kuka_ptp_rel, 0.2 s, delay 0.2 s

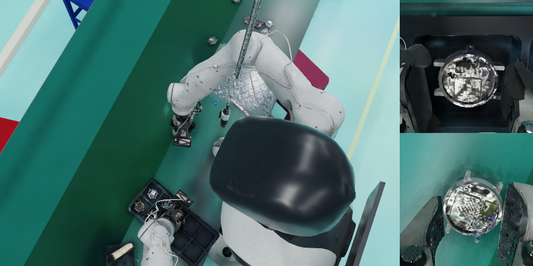R joints -5 -56 -38 -74 -54 -38 4, 374 -164 19, -12 36 -93, 95 31 0, 35. L joints 51 -42 -13 -100 71 -42 -33, 247 138 21, -9 -37 -93, -97 24 0, 41. Camera 176 90 1372, 10 -21 -97, -91 -43 0

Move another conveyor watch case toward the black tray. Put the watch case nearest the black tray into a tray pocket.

R: PTP_REL {A1 0.08, A2 -0.02, A3 0.04, A4 -0.03, A5 0.16, A6 -0.11, A7 0.06}
R: GRIP(25.2)
L: PTP_REL {A1 -0.99, A2 0.08, A3 1.09, A4 0.01, A5 -0.37, A6 0.39, A7 0.17}
L: GRIP(24.8)
